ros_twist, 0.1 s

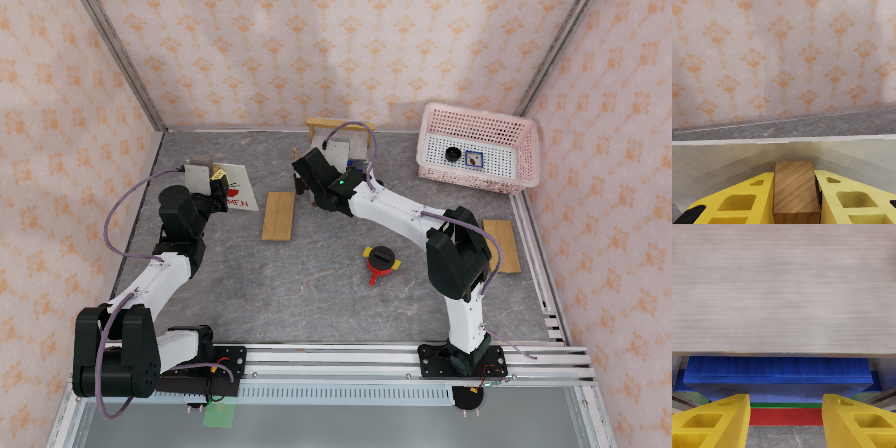R 422 -10 195, 82 -12 -57, -12 -99 3, 37. L 386 281 230, 98 -13 -15, -13 -99 0, 18. Camera -165 -1 939, 50 -1 -86, 0 -100 1

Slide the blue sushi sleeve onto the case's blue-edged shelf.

right_twist: {linear: {x: -0.003, y: 0.001, z: 0.000}, angular: {x: -0.04, y: 0.01, z: -0.03}}
right_gripper: {position: 0.036}
left_twist: {linear: {x: 0.000, y: 0.000, z: 0.000}, angular: {x: 0.00, y: 0.00, z: 0.00}}
left_gripper: {position: 0.000}
